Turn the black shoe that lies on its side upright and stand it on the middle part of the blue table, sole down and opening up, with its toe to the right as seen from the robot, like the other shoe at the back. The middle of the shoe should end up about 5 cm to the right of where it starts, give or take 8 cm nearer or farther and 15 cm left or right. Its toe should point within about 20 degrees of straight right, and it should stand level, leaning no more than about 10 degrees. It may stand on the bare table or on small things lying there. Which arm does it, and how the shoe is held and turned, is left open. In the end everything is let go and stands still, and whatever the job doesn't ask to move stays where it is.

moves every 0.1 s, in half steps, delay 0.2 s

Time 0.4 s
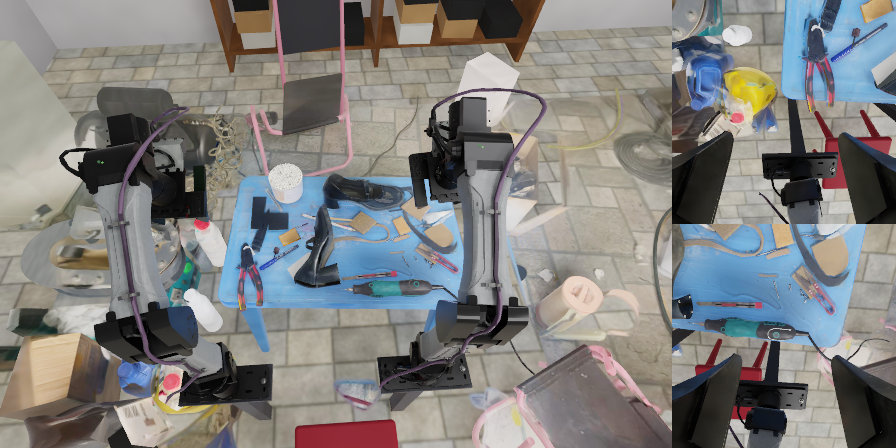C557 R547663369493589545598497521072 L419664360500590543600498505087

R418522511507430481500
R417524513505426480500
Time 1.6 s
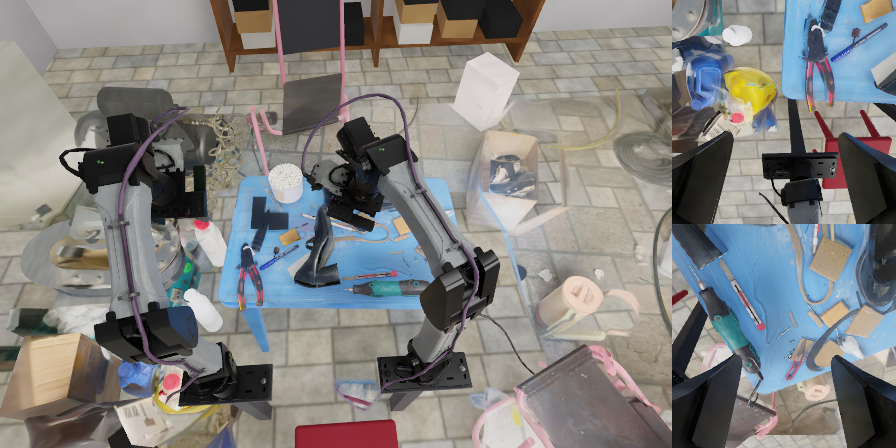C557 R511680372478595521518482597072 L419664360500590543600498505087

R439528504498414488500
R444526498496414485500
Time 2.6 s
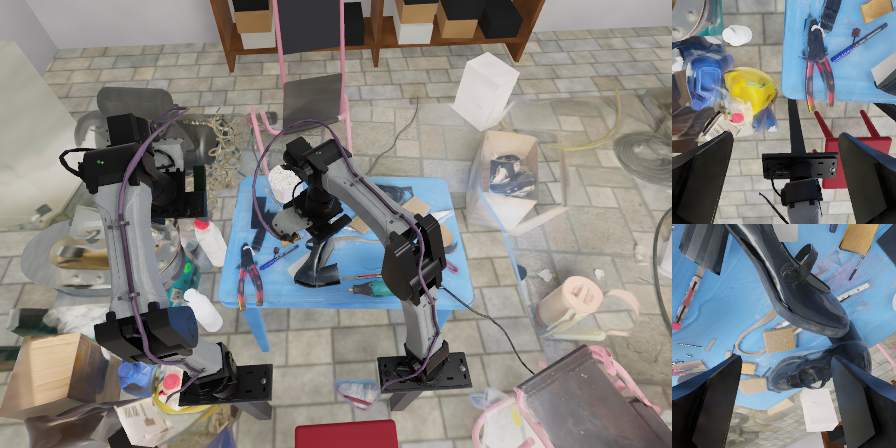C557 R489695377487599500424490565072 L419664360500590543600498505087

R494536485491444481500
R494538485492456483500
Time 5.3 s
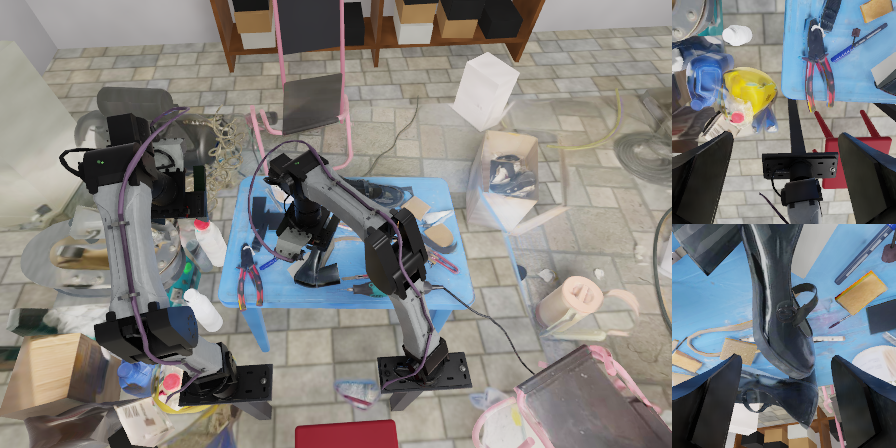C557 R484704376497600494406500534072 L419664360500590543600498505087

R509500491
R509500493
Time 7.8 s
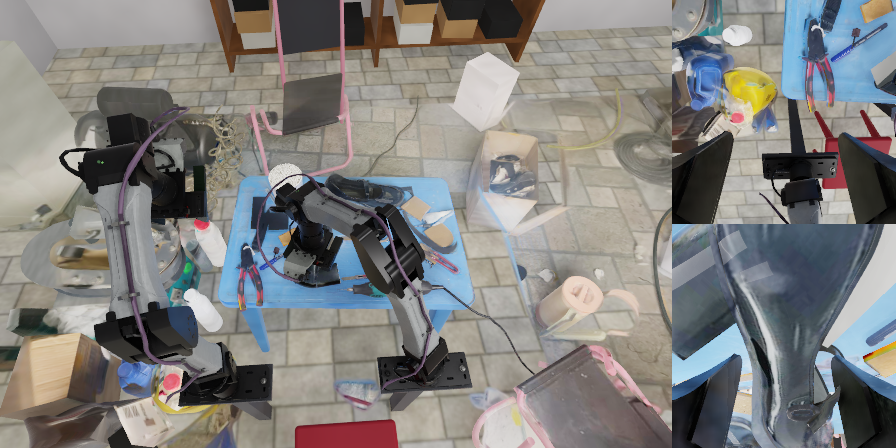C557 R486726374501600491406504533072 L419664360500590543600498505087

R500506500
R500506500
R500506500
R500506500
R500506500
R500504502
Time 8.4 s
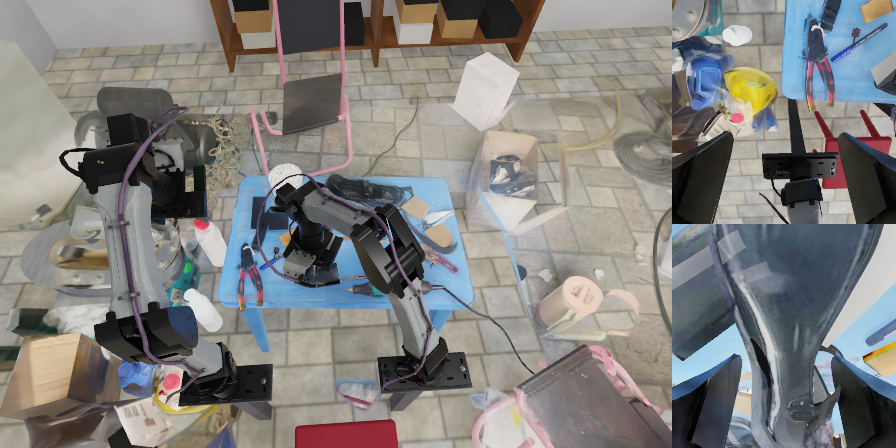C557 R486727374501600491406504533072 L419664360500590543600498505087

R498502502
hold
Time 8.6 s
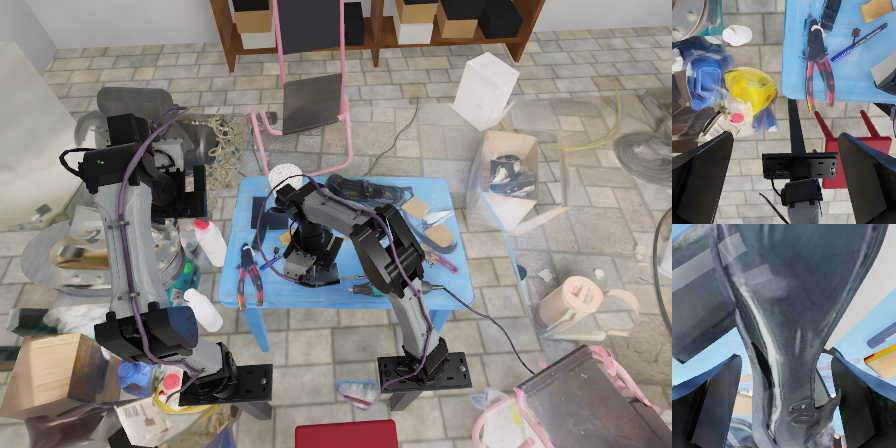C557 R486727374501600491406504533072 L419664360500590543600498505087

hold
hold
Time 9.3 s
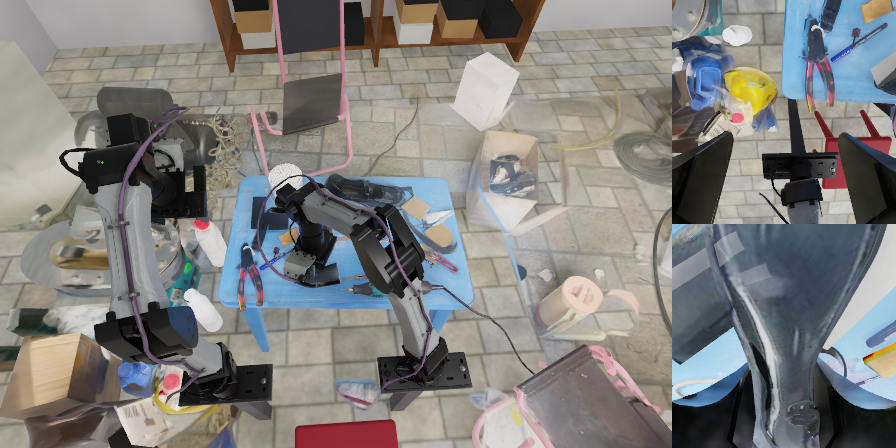C557 R486727374501600491406504533038 L419664360500590543600498505087

R500500500500500500463
R500500500498500500464
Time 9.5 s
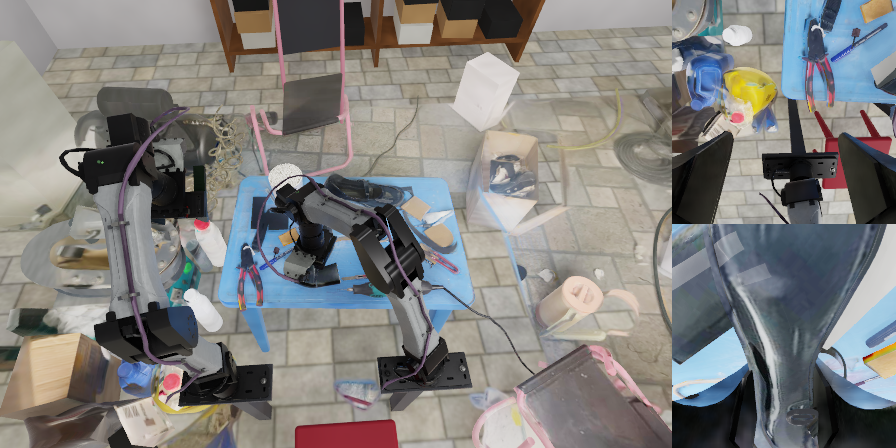C557 R486727374501600491406504533037 L419664360500590543600498505087

R501486496
R501470494
R503448490504506503490
R504428486507512507490
R506418487516526516490
R508410487525538526490
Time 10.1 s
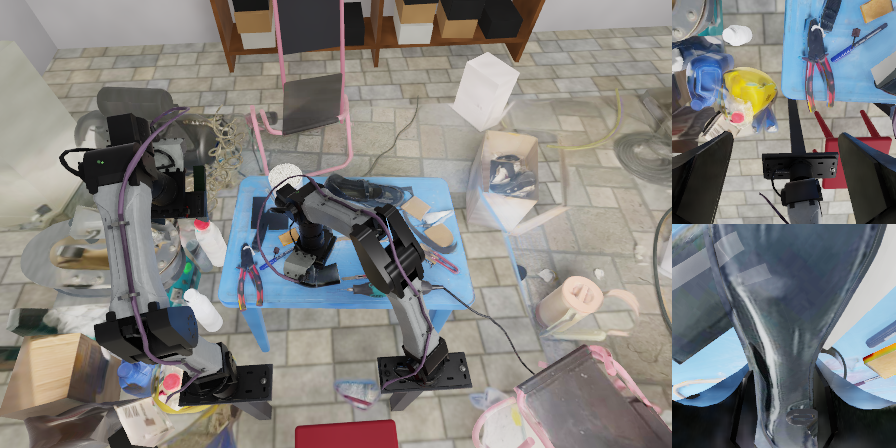C557 R486727374501600492406504533036 L419664360500590543600498505087

R507408493533548537490
R497410508542554544490
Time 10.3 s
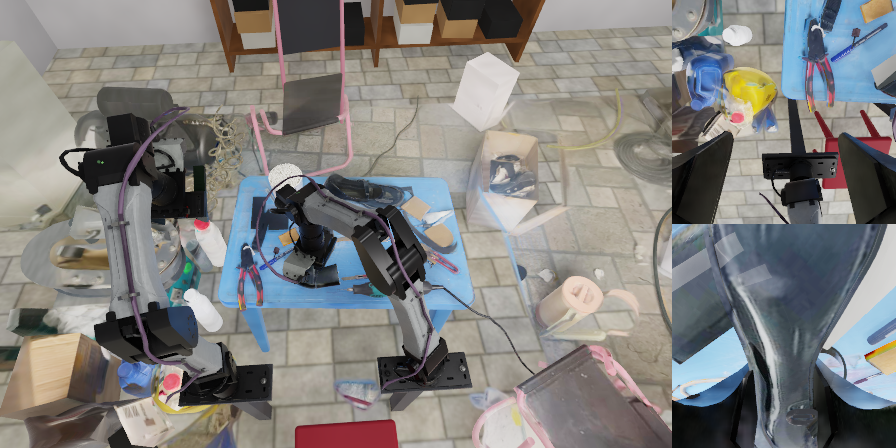C557 R487725372500600493407503537036 L419664360500590543600498505087

R489418523548558549490
R484424530549560551490
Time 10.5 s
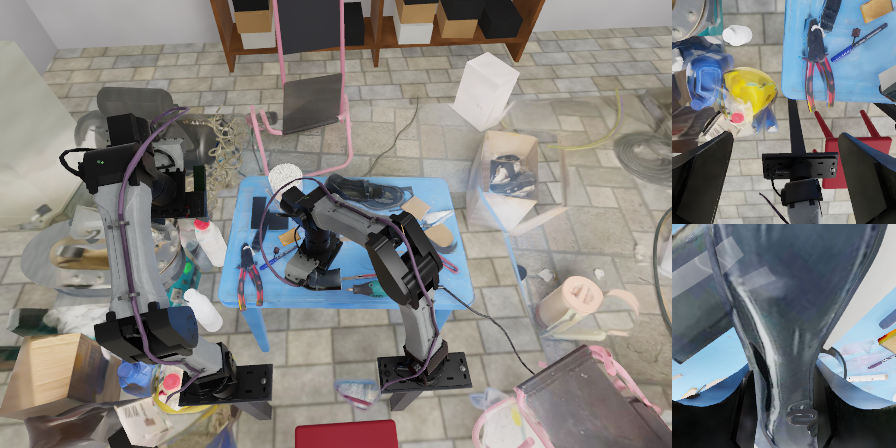C557 R491721369493600500413494549036 L419664360500590543600498505087

R483426538551560554490
R483424546553562556490
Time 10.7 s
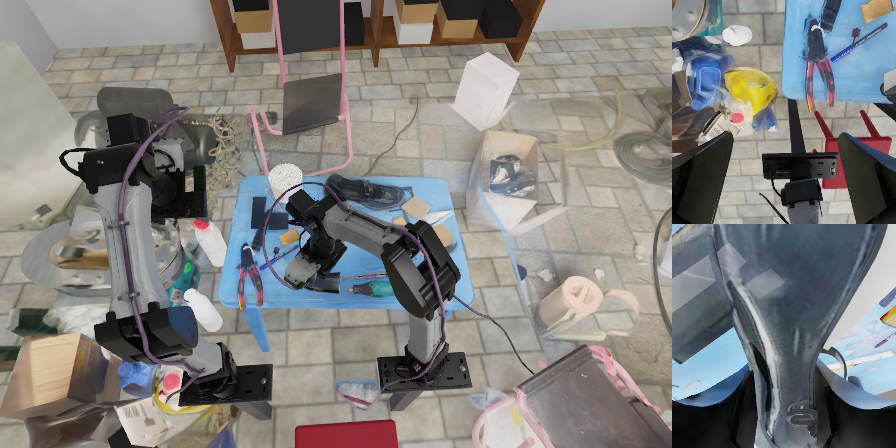C557 R492719367486599509421484559036 L419664360500590543600498505087

R483420552557562556490
R482416558558562559490
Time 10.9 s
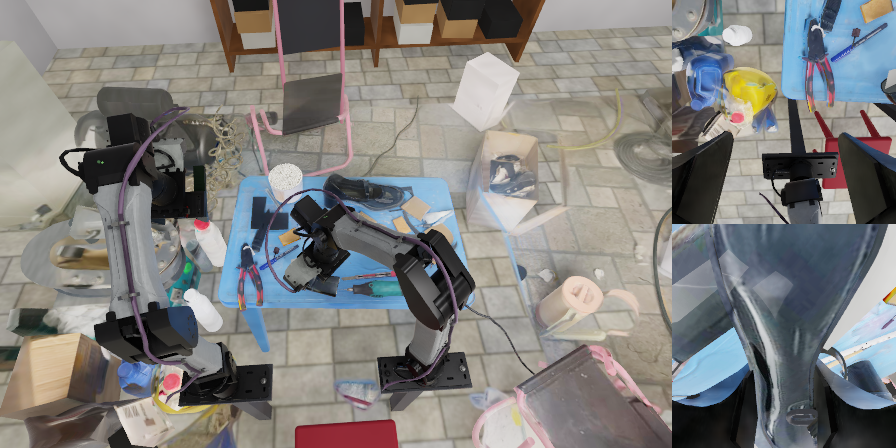C557 R493719367481597518430474567036 L419664360500590543600498505087

R481416562560562559490
R483414564562564561490
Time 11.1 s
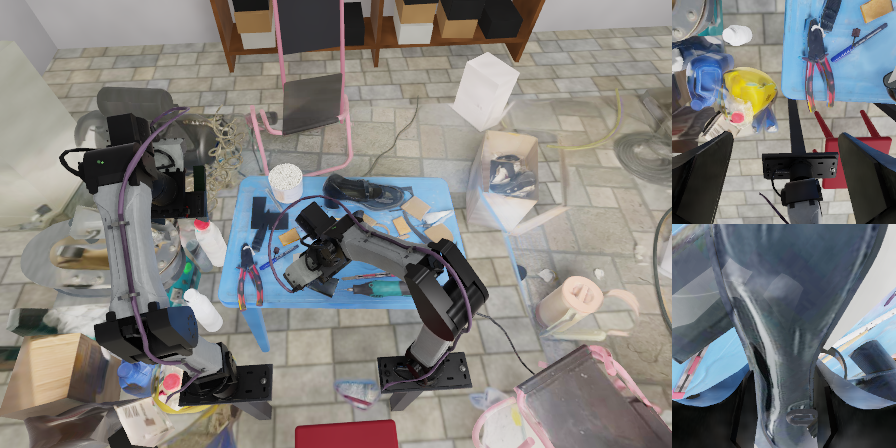C557 R494719367478593529441463572036 L419664360500590543600498505087

R482412568564564563490
R482410568566564564490
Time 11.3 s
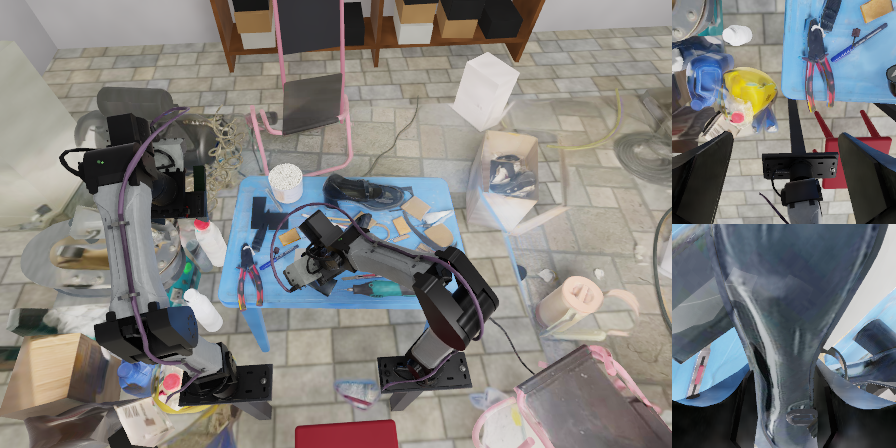C557 R496720368476588540454453575036 L419664360500590543600498505087

R482408572568566566490
R479410580573568571490
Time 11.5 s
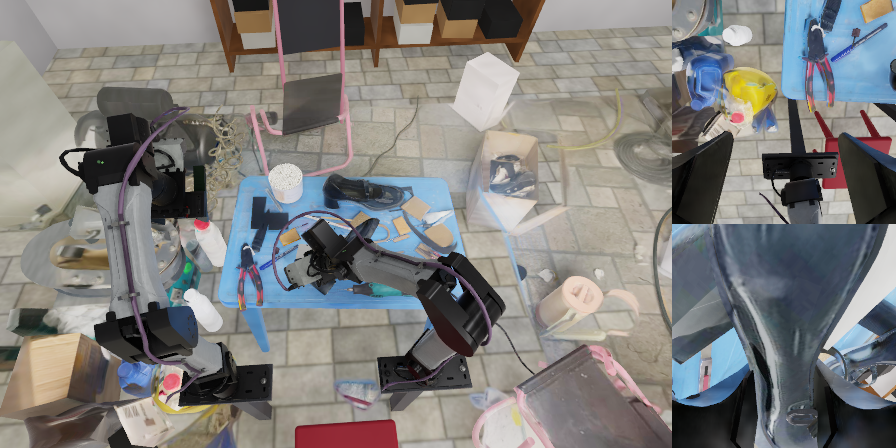C557 R498720367476584550466445576036 L419664360500590543600498505087

R478414584575572573490
R480416582576572575490
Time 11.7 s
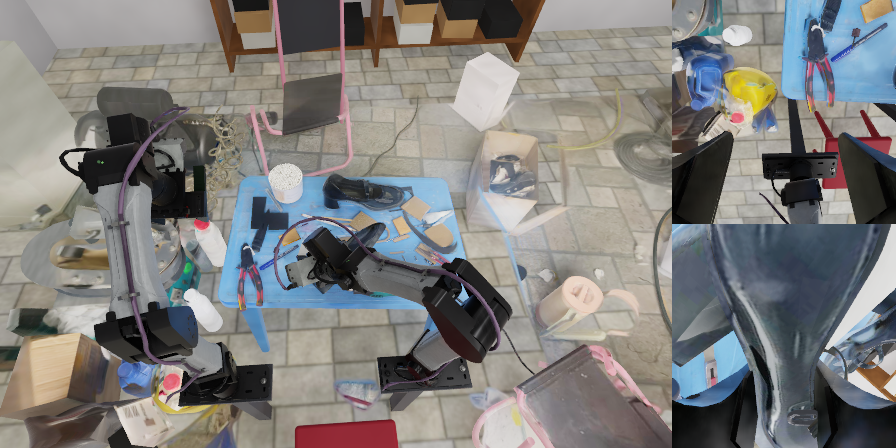C557 R499720368478577560477436574037 L419664360500590543600498505087

R483420576572570575490
R489426567567566570490
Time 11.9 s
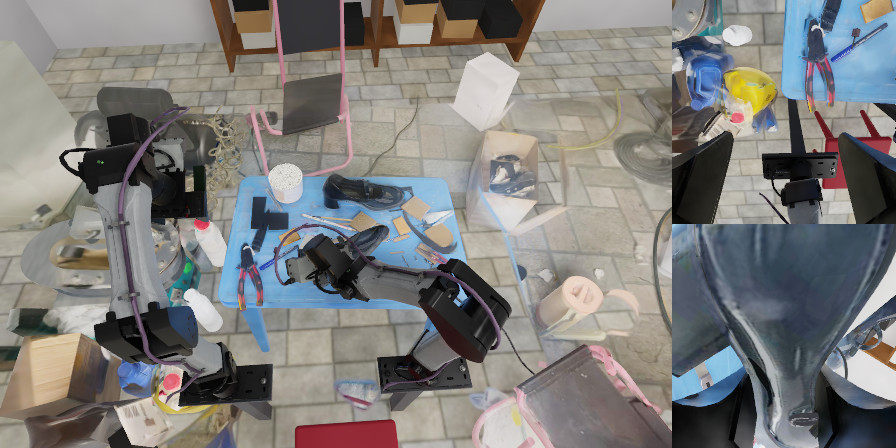C557 R498720372480566572494426567038 L419664360500590543600498505087

R494432558562560565490
R497436550556554560490
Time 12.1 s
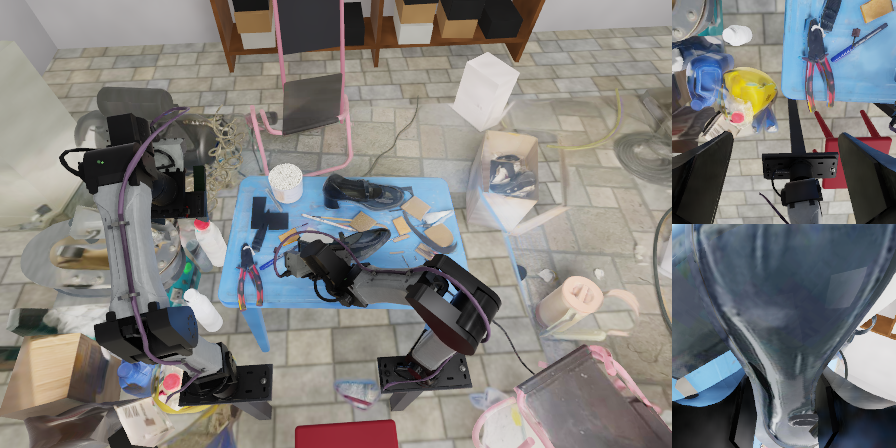C557 R498720374484556581509419558037 L419664360500590543600498505087

R498450544547542551490
R499462538540532544490
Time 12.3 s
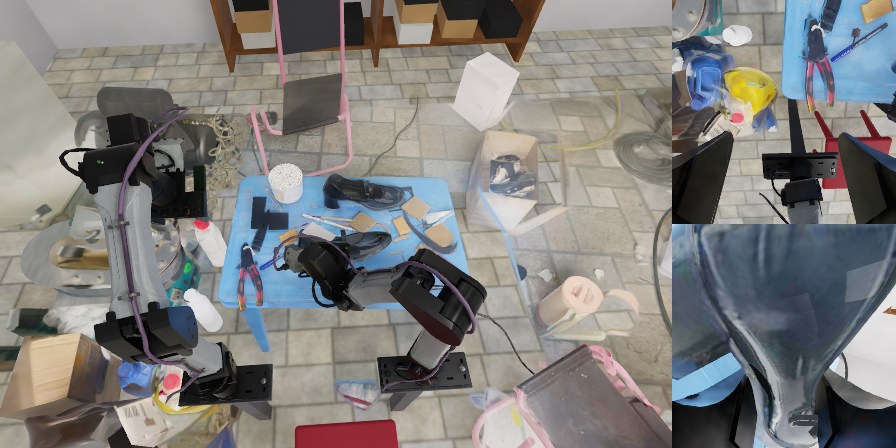C557 R498721376488549586519416551037 L419664360500590543600498505087

R498466532533524537490
R496466526526518530490
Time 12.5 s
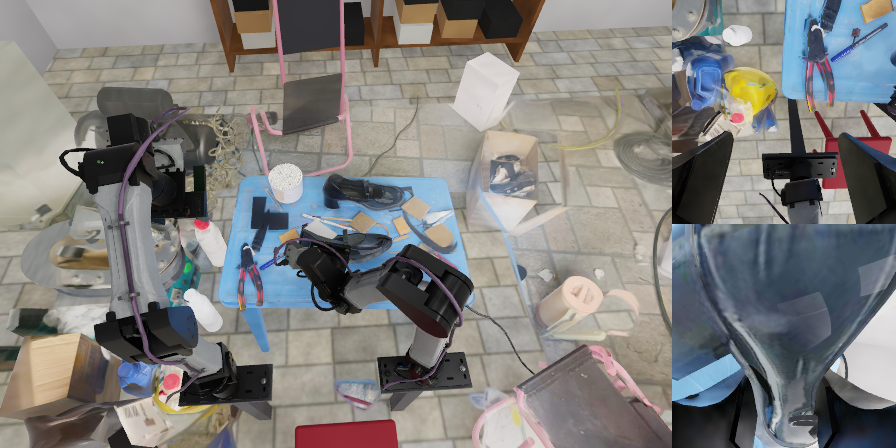C557 R498722378493541591529414542037 L419664360500590543600498505087

R497464522521514525490
R497462520517510521490
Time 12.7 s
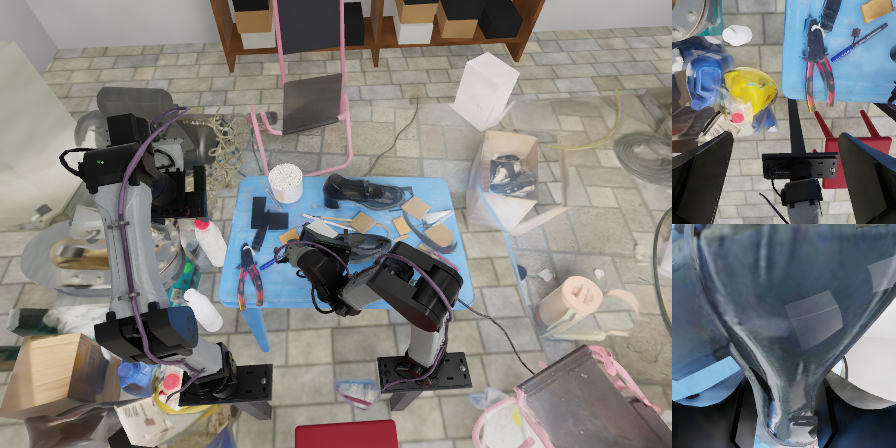C557 R498723379494538592534414538037 L419664360500590543600498505087

R498460518518510519490
R496460516516508518490
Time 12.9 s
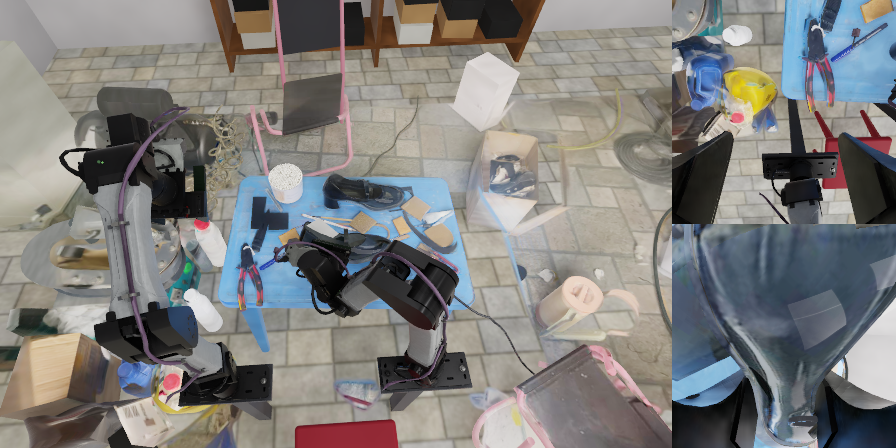C557 R498723379494537593535414537037 L419664360500590543600498505087

R496460516516508518490
R496460516516508518490
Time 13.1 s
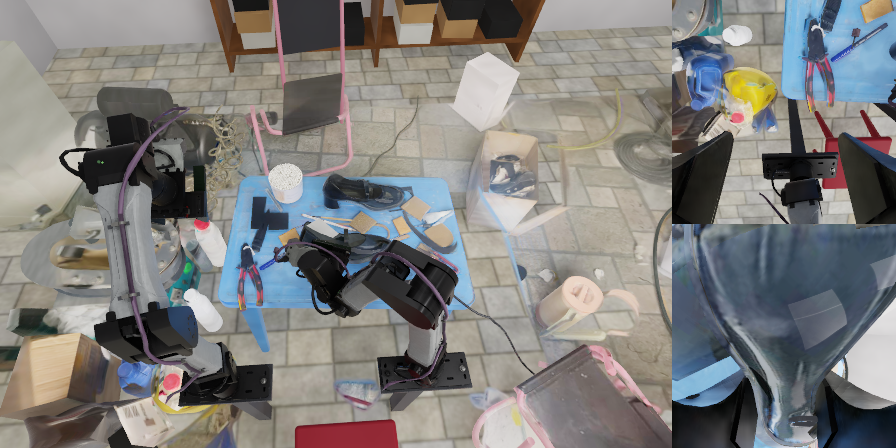C557 R498723379494537593535414536037 L419664360500590543600498505087

R496460516516508518490
R496460516516508518490
R498460518516508518490
R498460518516508518490
R494460515516508518490
R494460515516508518490
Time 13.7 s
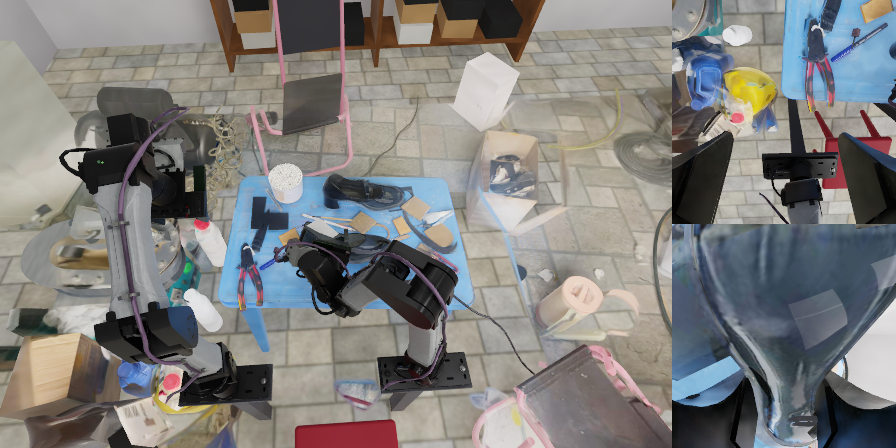C557 R498723379494537593535414536036 L419664360500590543600498505087

R494460515516508518490
R494460515516508518490
R494460515516508518490
R496460516516508518490
R494462515514506516490
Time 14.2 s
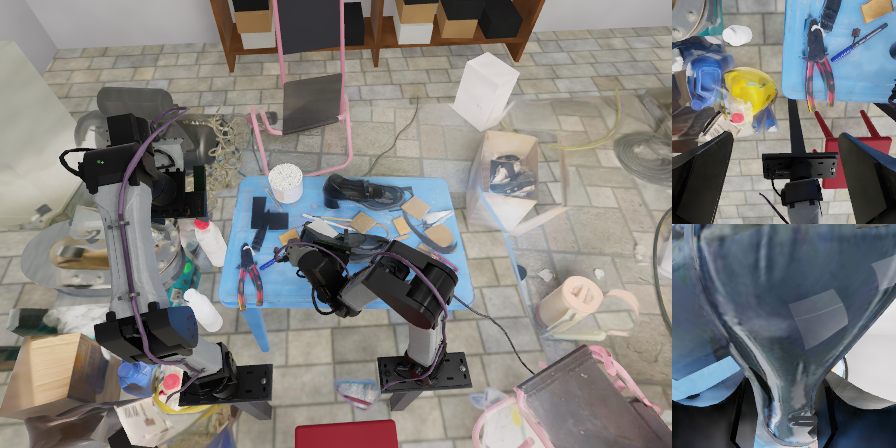C557 R498723379494536593536414536036 L419664360500590543600498505087

R492468513512504514490
R492470511510504514490
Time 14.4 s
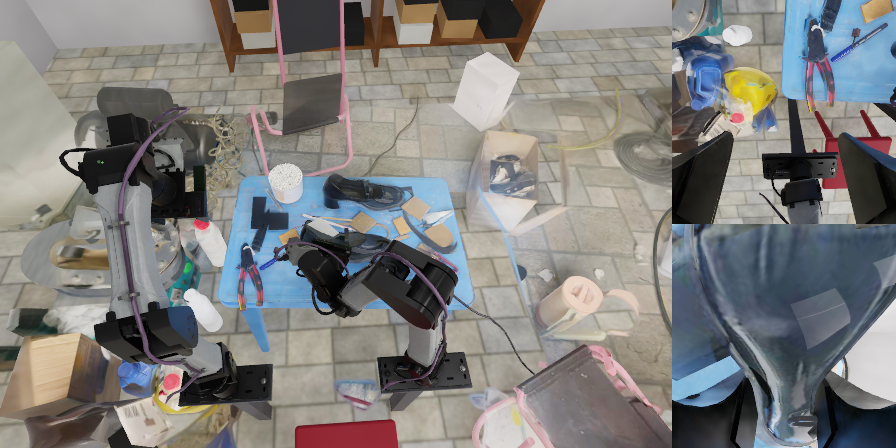C557 R498722380495535594537414534036 L419664360500590543600498505087

R494472511510504514490
R494472511509504511490
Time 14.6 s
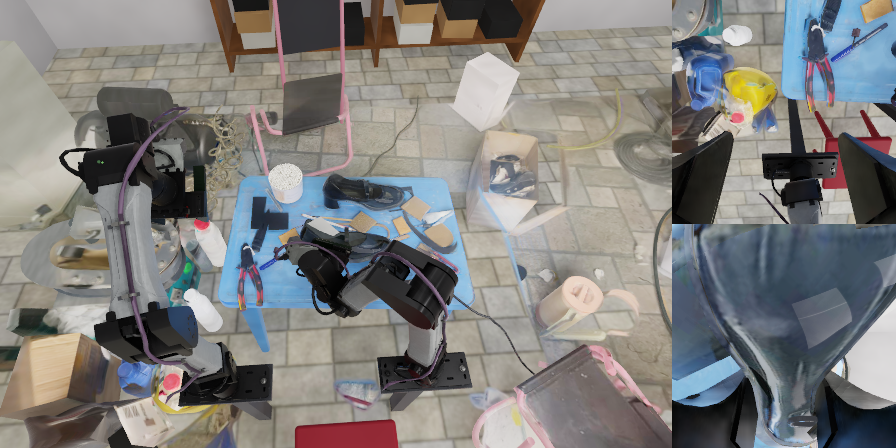C557 R498722380495534594538414534036 L419664360500590543600498505087

R492472511509504511490
R492474511509502511490
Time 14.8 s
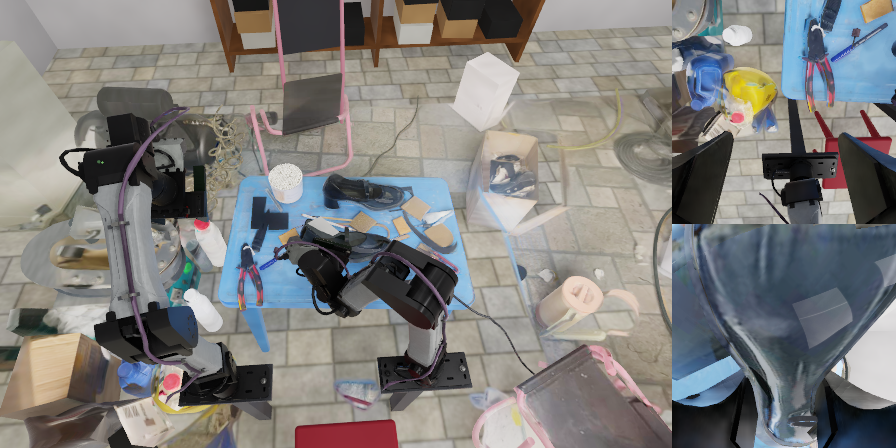C557 R498722380495534594538414533036 L419664360500590543600498505087

R492474511509502511490
R492474511509502511490
R492478511509508511490
R492484511509514511490
R492490511509518511490
R490492513509518511490
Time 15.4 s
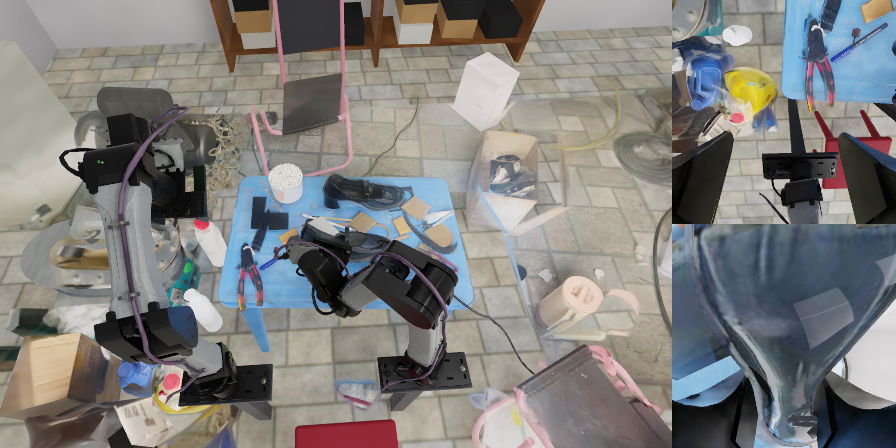C557 R499722380497534594539414532036 L419664360500590543600498505087

R488486512505514511514
R492486513499508510512
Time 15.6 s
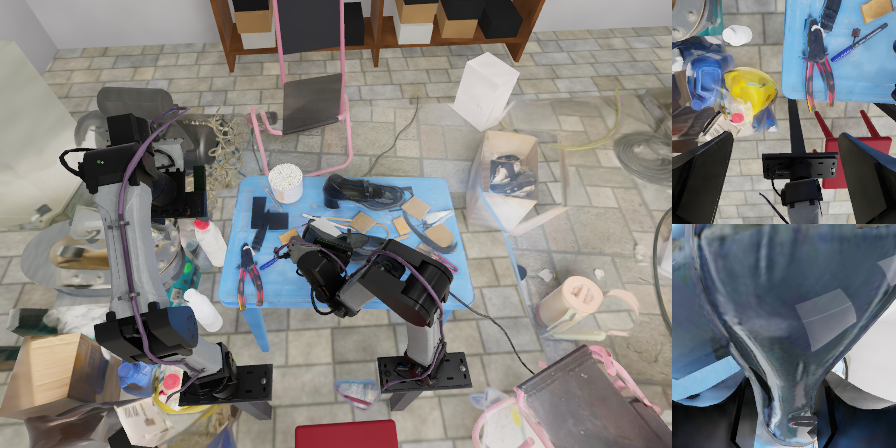C557 R500723380502533594541413529036 L419664360500590543600498505087

R495482507489504509524
R498482502479502507513
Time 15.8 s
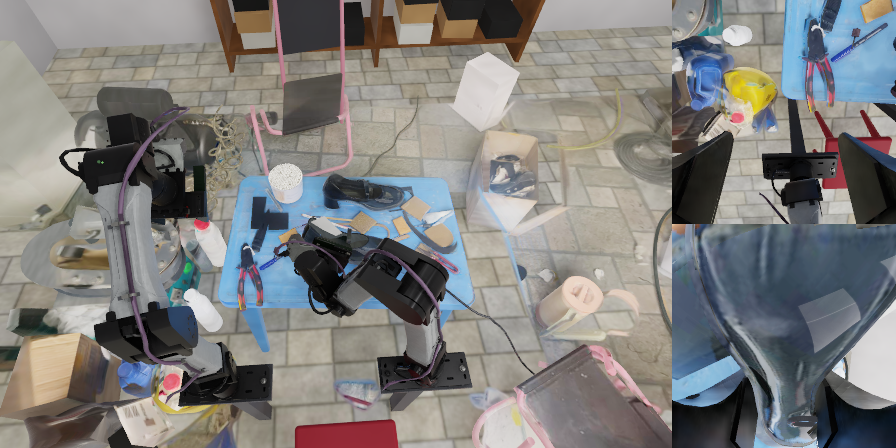C557 R500723381504532595543414528048 L419664360500590543600498505087

R497476494467500507521
R496472485460500509514
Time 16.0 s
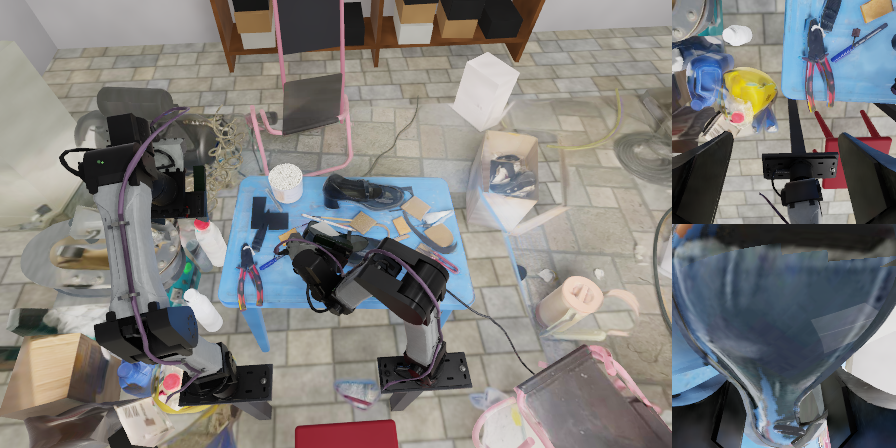C557 R500723380505536593542415531060 L419664360500590543600498505087

R494476471453498508519
R498486457449498507512
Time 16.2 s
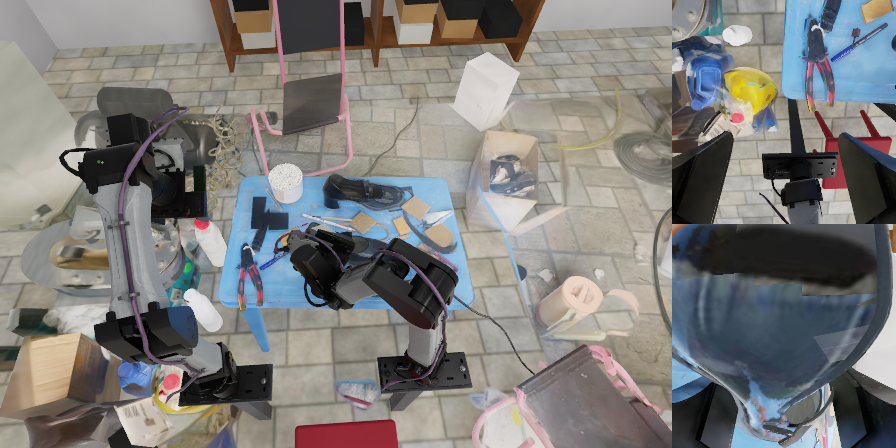C557 R500721380505543590544418536073 L419664360500590543600498505087

R504490442445498502509
R508488430445500502500
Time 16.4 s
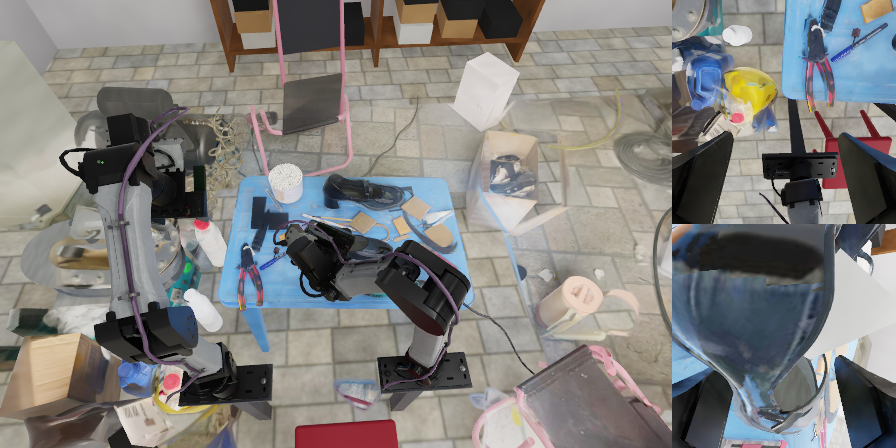C557 R499719378504551586545422544084 L419664360500590543600498505087

R510466427453500502500
R511444423461500503500
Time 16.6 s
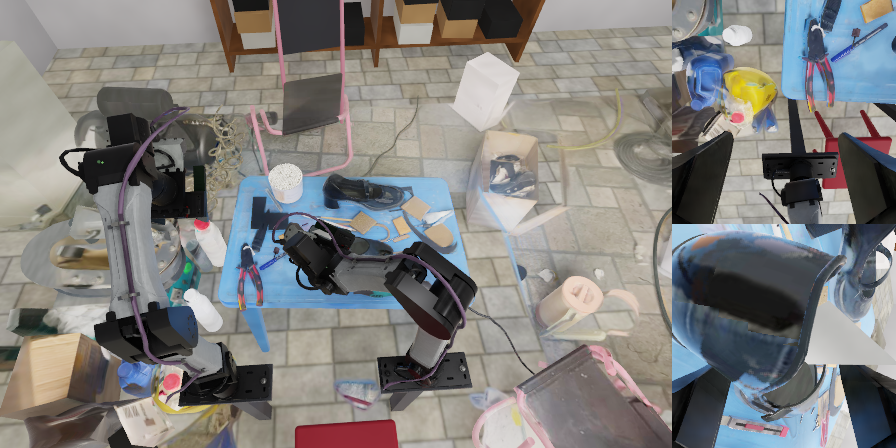C557 R499719375504561579545428553086 L419664360500590543600498505087

R516414426471500502500
R522396428478500501500
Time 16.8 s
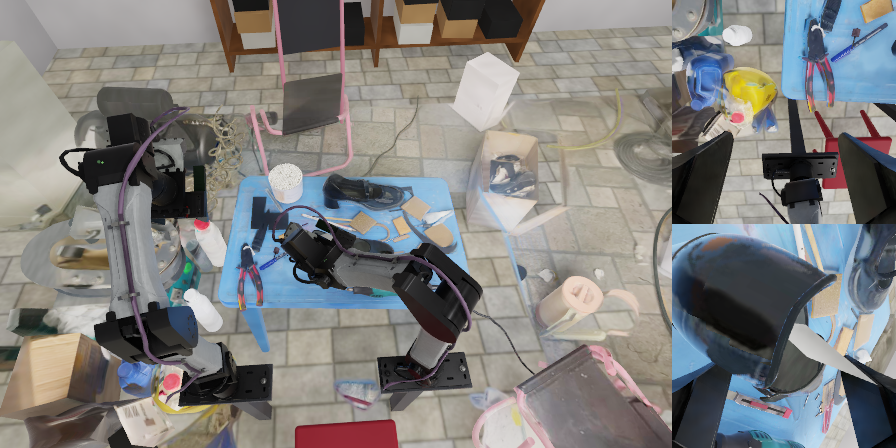C557 R499716371504567574546433559086 L419664360500590543600498505087

R533390434480500499500
R543388437482500496500
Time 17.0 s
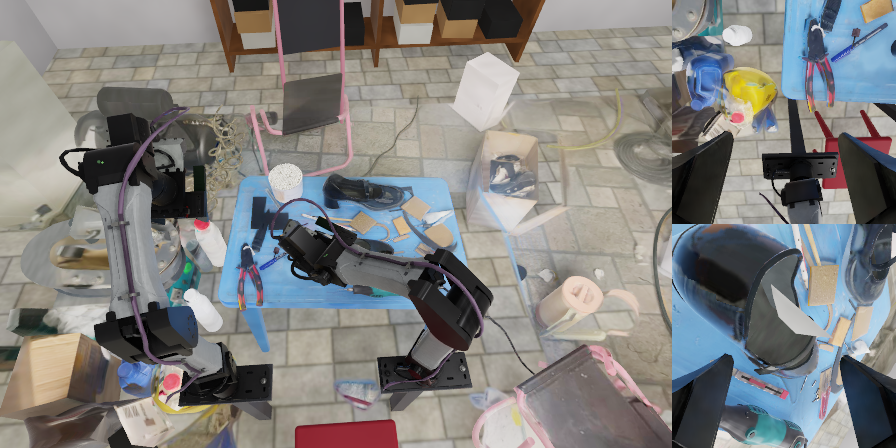C557 R499708368503569572547435560086 L419664360500590543600498505087

R548400442483500494500
R550412446483498494500
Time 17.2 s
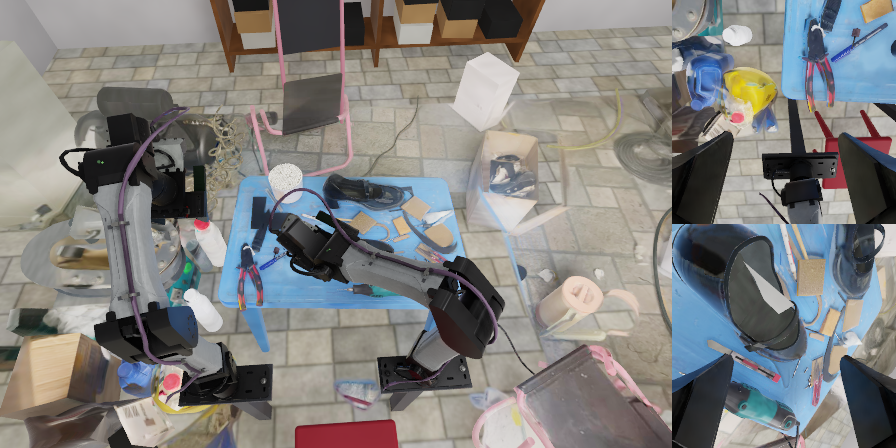C557 R500698365502570572549436560086 L419664360500590543600498505087

R547440454485498494500
R540458461485498494500
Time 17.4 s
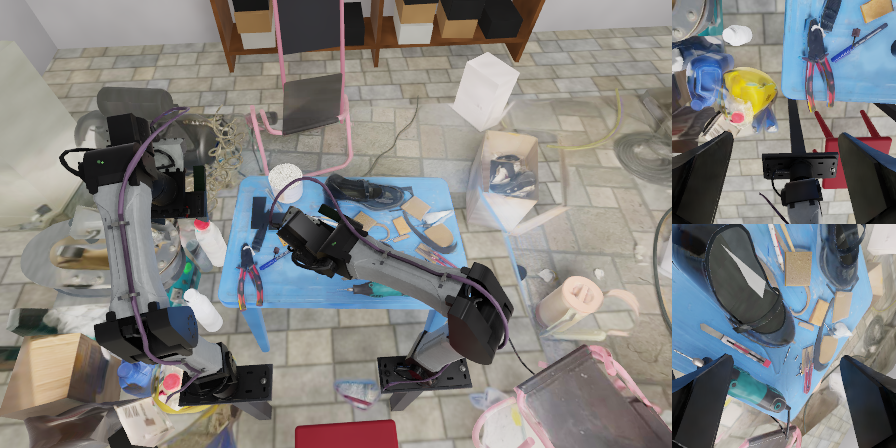C557 R502690363503570571549437560086 L419664360500590543600498505087

R529478468486498496500
R520486474488498498500
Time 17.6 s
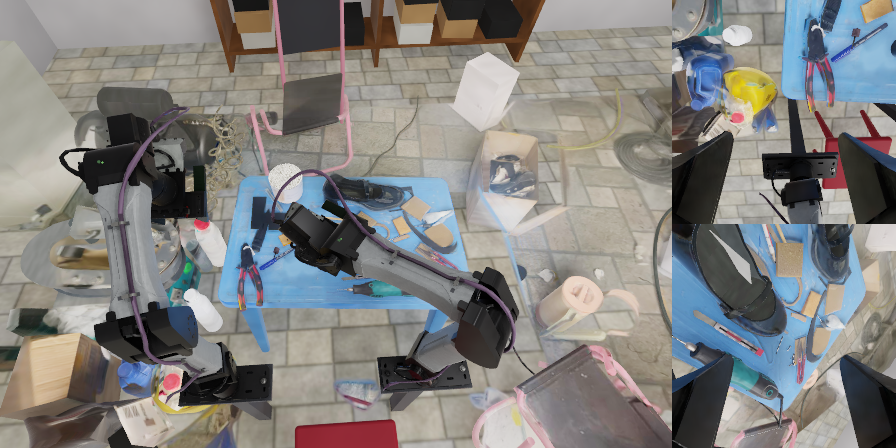C557 R505687362504571570548437561086 L419664360500590543600498505087

R515490476490498501500
R511488479490498501500
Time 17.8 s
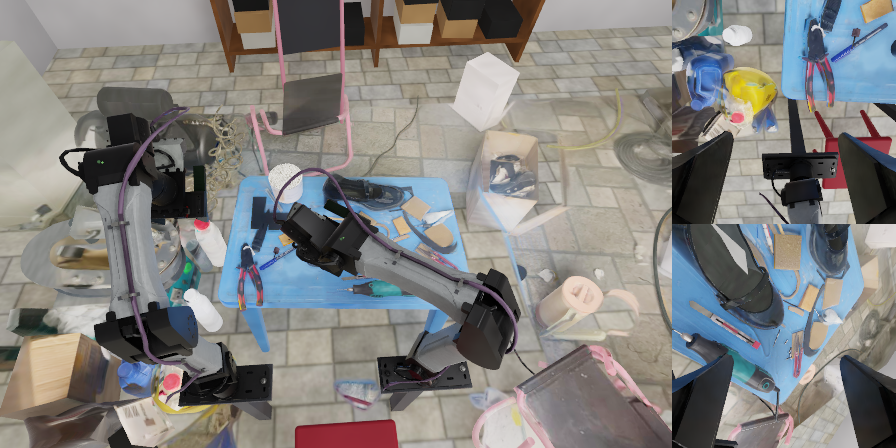C557 R505687361505572570547437562086 L419664360500590543600498505087

R511488479490498503500
R511488481492498503500
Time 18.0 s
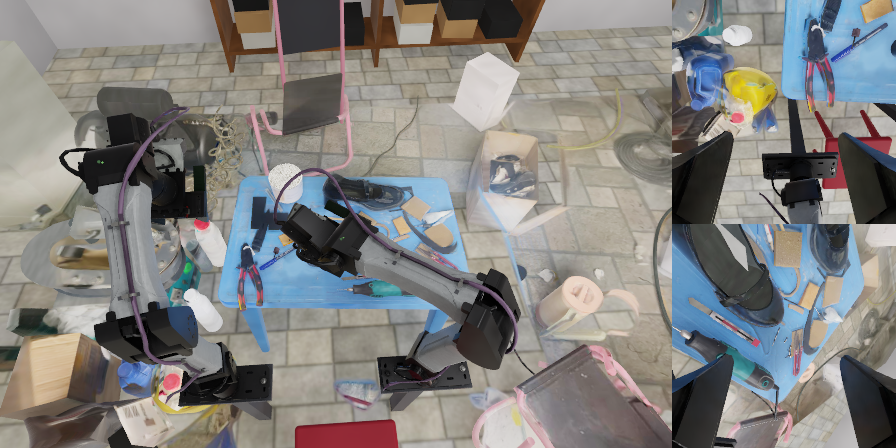C557 R506687361505572569546437562086 L419664360500590543600498505087

R509488481492498503500
R509488481492498503500
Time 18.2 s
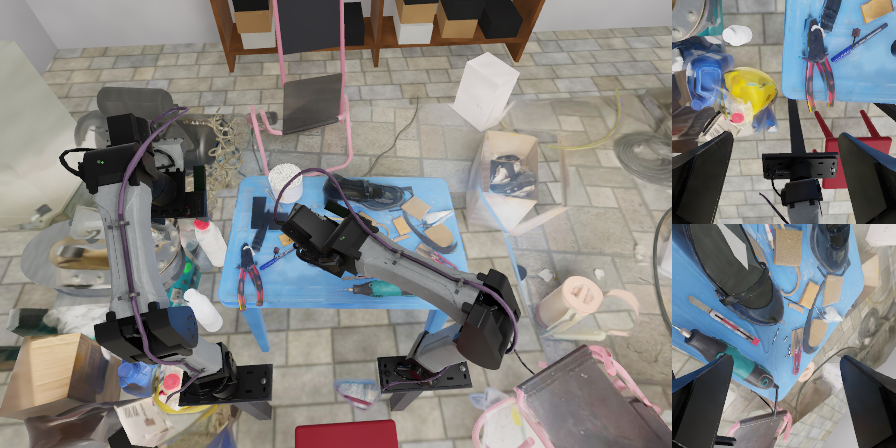C557 R506687361505572569546437562086 L419664360500590543600498505087

R509488481492498503500
R509488481492498503500
R509488481492498503500
R509488481492498503500
R508488483492498503500
R508488485494498503500
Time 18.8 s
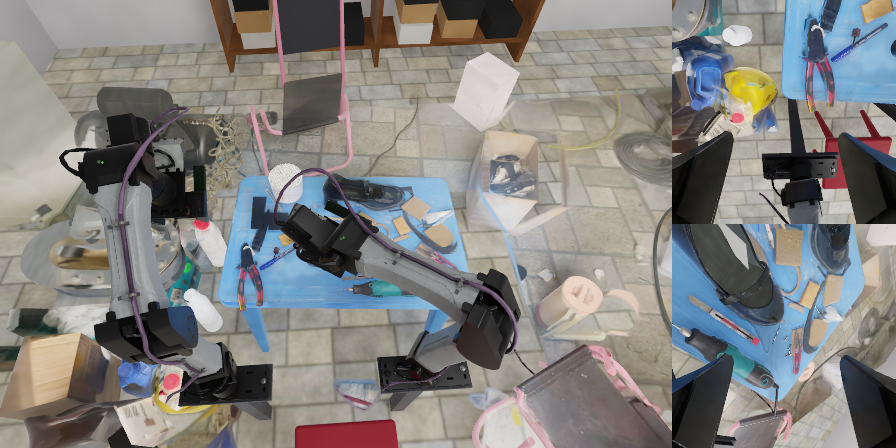C557 R506687360505573569546437563086 L419664360500590543600498505087

R508492487
R506496489
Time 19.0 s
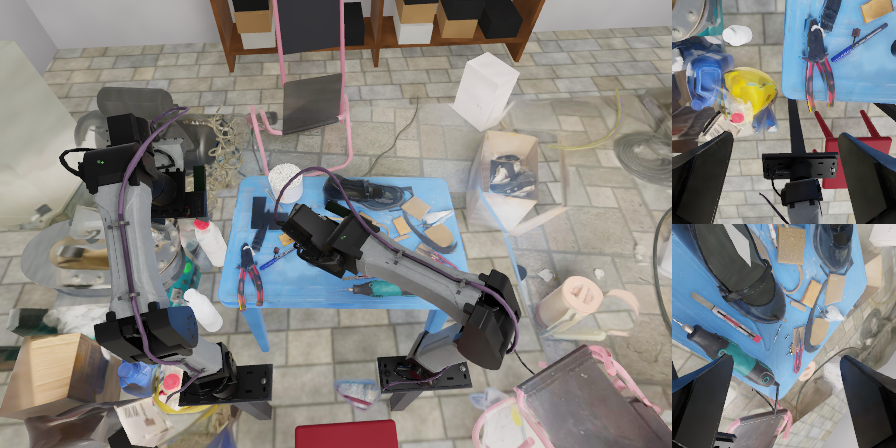C557 R506686360504573568546438564086 L419664360500590543600498505087

R505498491
R505498493
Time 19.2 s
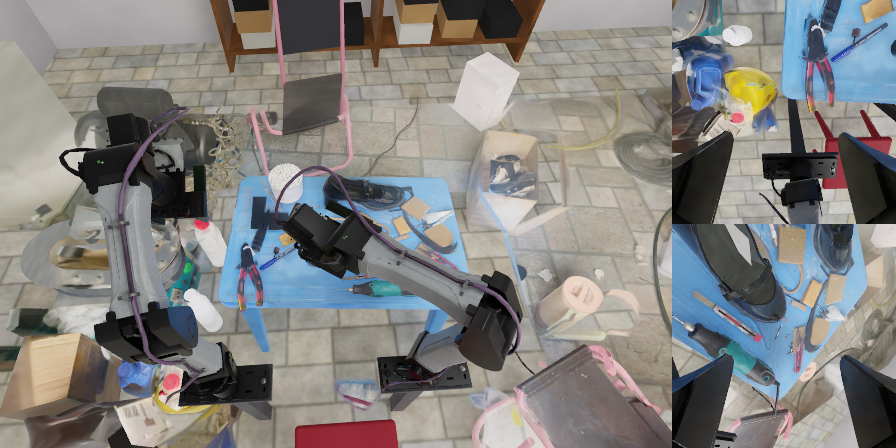C557 R506685359504574568546439564086 L419664360500590543600498505087

R505496493
R505496493
